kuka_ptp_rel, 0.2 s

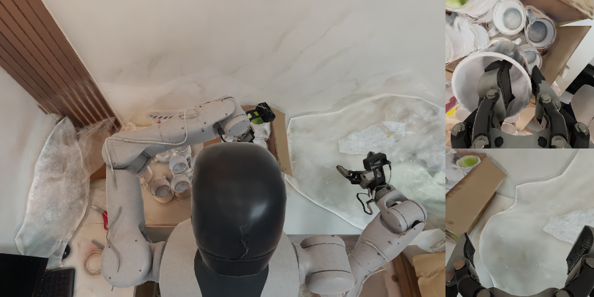R joints -95 -69 148 -119 -13 -47 73, 359 -441 284, 88 38 -27, 40 -92 0, 121. L joints -12 -77 -10 -87 0 13 -80, 422 -74 301, 17 -29 -94, -87 -50 0, 20. Camera -44 7 1221, 43 1 -90, 1 -100 -1

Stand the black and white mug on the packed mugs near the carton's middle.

L: PTP_REL {A1 -0.04, A2 -0.28, A3 0.11, A4 0.32, A5 0.01, A6 -0.08, A7 0.08}
L: GRIP(0.0)
